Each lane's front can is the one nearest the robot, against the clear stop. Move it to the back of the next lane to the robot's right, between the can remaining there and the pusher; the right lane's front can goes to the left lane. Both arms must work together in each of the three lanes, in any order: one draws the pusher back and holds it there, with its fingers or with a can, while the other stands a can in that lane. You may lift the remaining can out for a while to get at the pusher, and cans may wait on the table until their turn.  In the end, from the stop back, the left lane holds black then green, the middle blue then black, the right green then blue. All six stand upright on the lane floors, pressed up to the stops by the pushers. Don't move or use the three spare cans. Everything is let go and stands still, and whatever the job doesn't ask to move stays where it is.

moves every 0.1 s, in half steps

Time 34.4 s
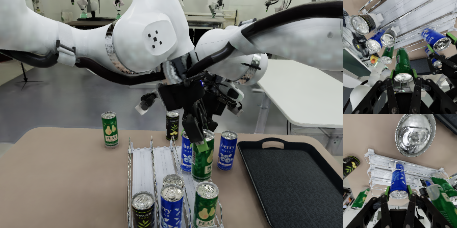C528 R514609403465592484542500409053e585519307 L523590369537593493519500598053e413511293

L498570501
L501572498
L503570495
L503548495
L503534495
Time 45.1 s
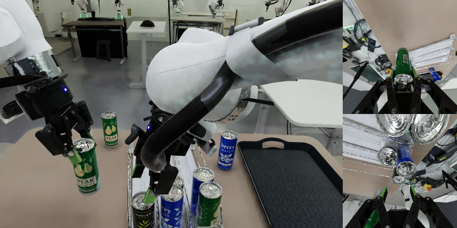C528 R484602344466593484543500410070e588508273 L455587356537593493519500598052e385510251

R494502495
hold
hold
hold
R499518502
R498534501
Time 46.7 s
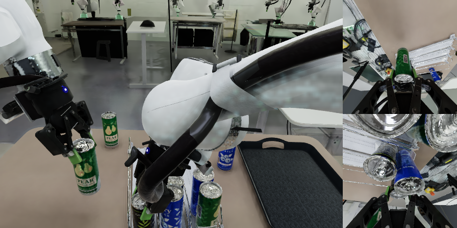C528 R484615344466593484542500409052e586509278 L455587356537593493519500598052e385510251

R500500500500500500460
R500500500500500500460
R498492513500500500460
R497482526
R494482548
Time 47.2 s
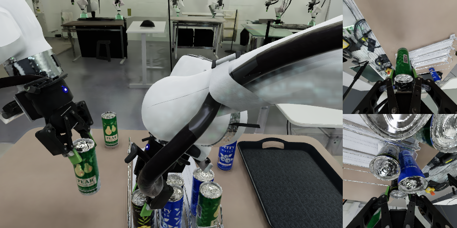C528 R484614346466593484542500409052e585509279 L455587356537593493519500598052e385510251

R493490559
R491498561
R493498561
R493494559
R493496561
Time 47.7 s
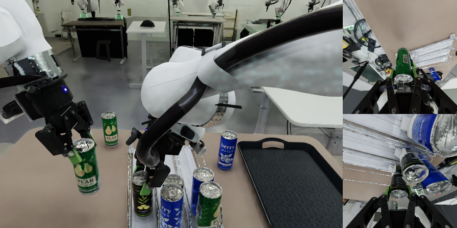C528 R482614361466593484542500409052e582513290 L455587356537593493519500598052e386510252

R493496561 L516500506
R493496561 L534498509
R493496561 L551498516
R493496561 L555500517
R493496561 L553500517
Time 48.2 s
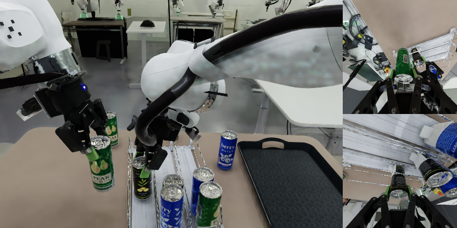C528 R480614376466593484542500409052e578518300 L465587359536593493519500598052e388508257

R494496558 L555498517
R495496560 L555498517
R493496561 L555498517
R493496561 L553498517
R493496561 L553498517
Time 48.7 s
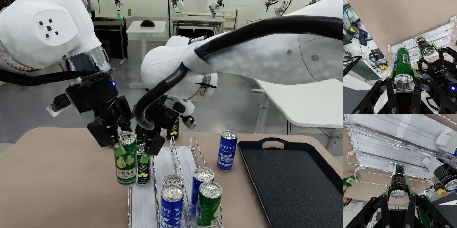C528 R478614390466593484542500409052e575524310 L479586363536593493519500598052e393507265

R495496552 L551506516
R496496543 L548514515
R499496523 L528534508
R501496510 L509548503
R502496501 L498556501
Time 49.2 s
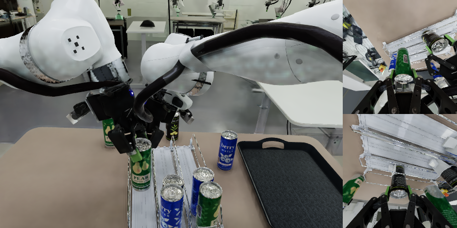C528 R477614397466593484542500409052e573528315 L485594365536593493519500598052e397507272

R502496501 L502554501
R502496501 L504554501
R501498502 L504556501
R501498502 L502550501
L504546501
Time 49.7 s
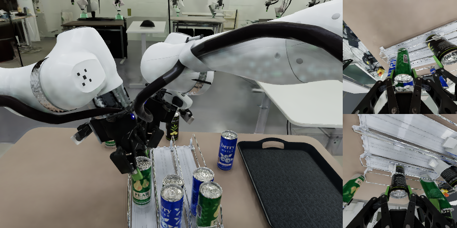C528 R477613397466593484542500409052e573528315 L486607365536593493519500598052e399507276

L504534501
L502528499
R500482500 L502512501
R500464500 L502504499
R500440500
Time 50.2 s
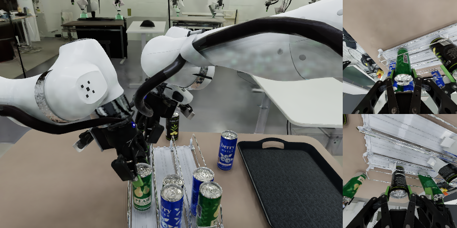C528 R477608397466593484542500409052e574527314 L486612365536593493519500598052e400507277

R502436499
R500444500
R500456500
R498466499
R496472495
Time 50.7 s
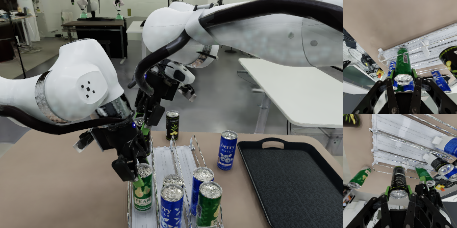C528 R478595398466593485542500409052e574526313 L486612365537593493519500598052e401507277

R499476496
R499482496
R499486496
R496488495
R498488494 L499500504
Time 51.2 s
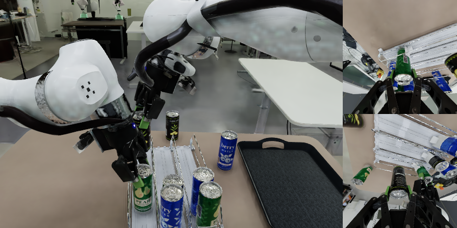C528 R478590398466593485542500409052e574526312 L486612364537593493519500598052e401507277

R498486494
R499486496
R497492497
R497500497
R497504497
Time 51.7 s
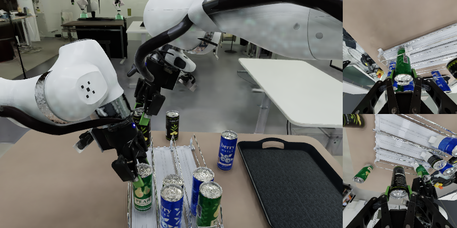C528 R478588398466593485542500409052e574526312 L486612365537593493519500598052e401507277

R497502497
R497502497
R497502497
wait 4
R515502495 L499492504
R534506494 L498484509
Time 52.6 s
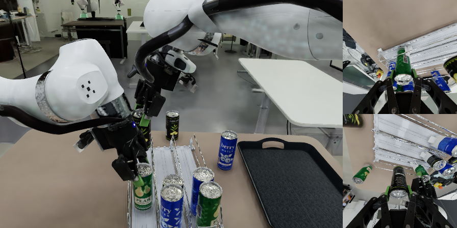C528 R478588397466593484542500409052e574526312 L486612365537593493519500598052e401507278

R552508491 L496486528
R553510488 L492494544
R552512486 L491502555
R550512487 L493502554
R546510478 L495498552
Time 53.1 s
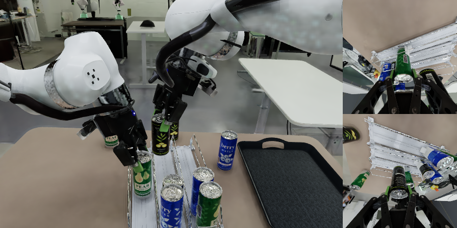C528 R493591394466593484542499409052e581518304 L484610377537593493519500598052e403508285

R540508467 L493498552
R525506453 L493498552
R516502449 L493498552
R501502448 L495498552
R493500448 L494498550
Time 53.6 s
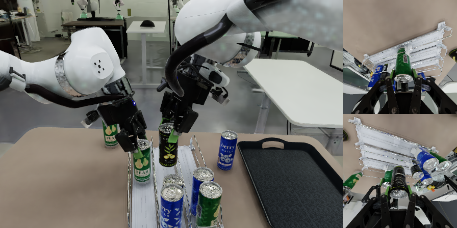C528 R498591383466593484543499410052e585513293 L483610390537593493519500598052e406510294

R479498452 L497498530
R472496456 L498498513
R466494462
R462494465
R461492468
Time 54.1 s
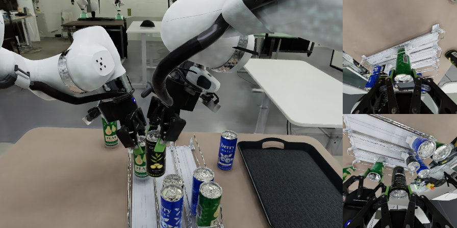C528 R488590370466593484543500410052e585511287 L482610394537593493519500598052e407512298

R461492468
R465500469
R471508467
R488528468
R502542470
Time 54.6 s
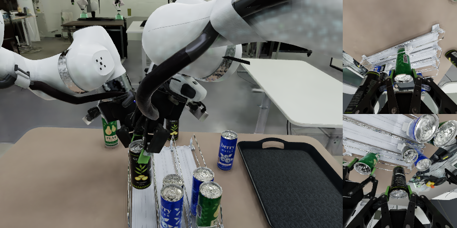C528 R481593361467593484543499409052e584511285 L482610394537593493519500598052e407512297

R506548473
R504546472
R504544472
R506544471
R504544472
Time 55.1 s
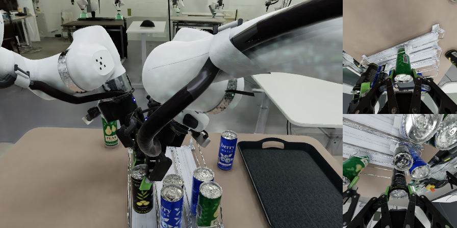C528 R483605354467593484542499409052e585510282 L482610394537593493519500598052e407512297

R504544472
R504538478
R504532484
R500526494
R499524498
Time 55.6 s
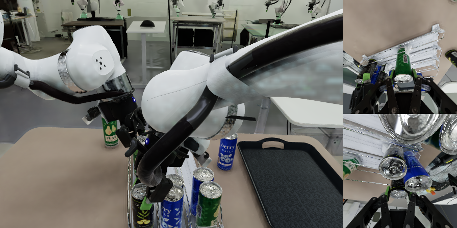C528 R483614349466593484542500409052e585510281 L482610394537593493519500598052e407512297

R499514502
R500504500
R500498500501500502516
R502500499500500500516
R502502499502500499516
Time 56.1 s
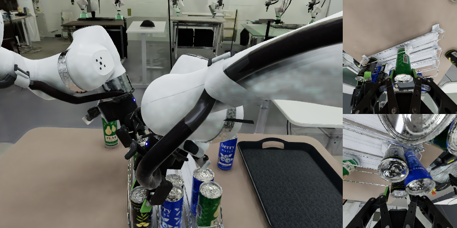C528 R483615349466593484542500409063e584510281 L482610394537593493519500598052e407512297

R502502501502500499509
R502484499 L502502491500512500490
R502466499 L502502480500524500490
R502442499 L505500474498530501490
R504432499 L505498474500532500490
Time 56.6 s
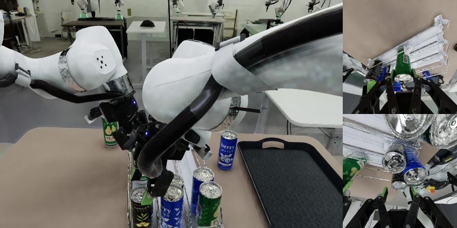C528 R483606349466593485542501409068e586509278 L483610389535593486537500593052e407512297

R502450501 L504498484500522500490
R518464499499500498516 L503500482500524500490
R534474500499500498516 L503500474498534501490
R550474500500500500514 L505500469498536501490
R555482496498500501505 L504500472500536500490
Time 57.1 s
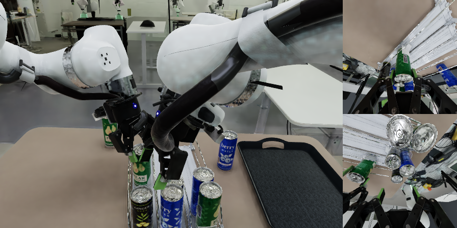C528 R490597349466593485542500409083e590508271 L483610383530593477562500578052e408512298

R555494496 L504500472500536500490
R553492497 L503498470498536501490
R551488497 L505500469498532501490
R553488495 L507500467500528500490
R553488497 L508502456500514500490
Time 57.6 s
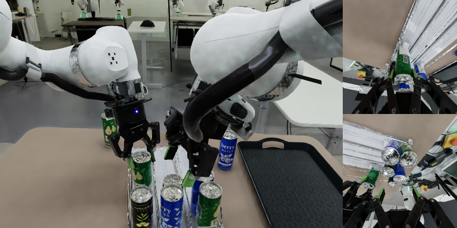C528 R504594349466593484542500409083e595508263 L484610374522593469582500557052e408512297

R553488497 L507500446
R551484497 L507500439
R551482497 L507500441
R548476500 L509502453
R546470501 L507504462
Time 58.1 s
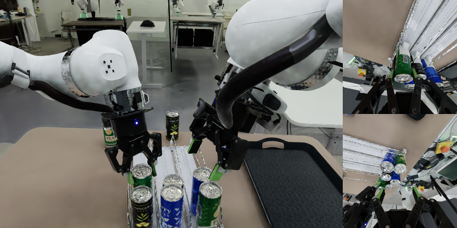C528 R517589348466593484542500409083e600508256 L485610360521593469582500557052e406509288

R542460502 L506506473
R543452504 L506510477
R535458504 L505506488
R526470503 L503502495
R511490501 L502498499500500500514
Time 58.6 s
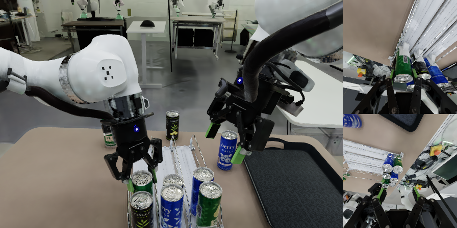C528 R526579349466593484542500409083e602509252 L486612357522593469582500557052e405508286

R504498501 L502498499500500500509
L502500499500500500509
L501502496
L501486496
L501466498
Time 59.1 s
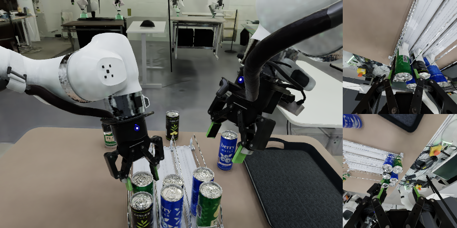C528 R526579349466593484542500409083e602509252 L486611357522593470582500557061e405508286

L497440497500500500522
L489432497498500501522
L489444499499500502519
L481452499499500502510
L476456497
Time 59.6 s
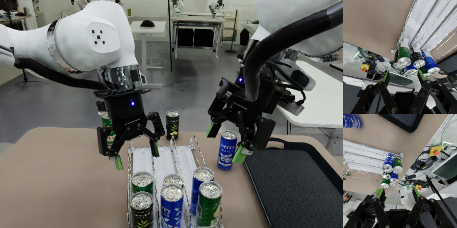C528 R526579349466593484542500409083e602509252 L484595356521593469582500558083e402507281

L469454495
L475464495
L489486499
L492490500
L489484499
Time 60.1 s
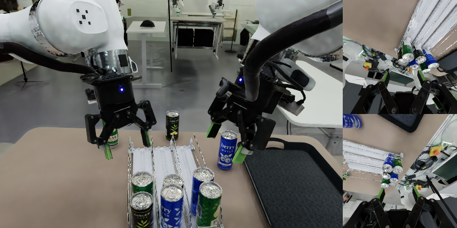C528 R526579349466593484542500409083e602509252 L480588356522593469582500558083e400507278

L487480500
L489484499
L491490498
L491490498
L491490498
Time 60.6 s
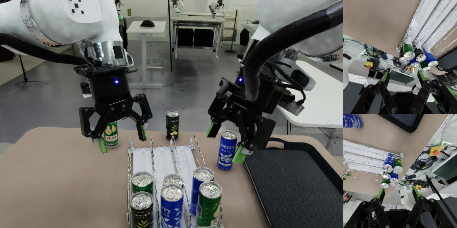C528 R526579349466593484542500409083e602509252 L477584356522593469582500558083e399507276

L492490500
L494492500
L496494499
hold
hold
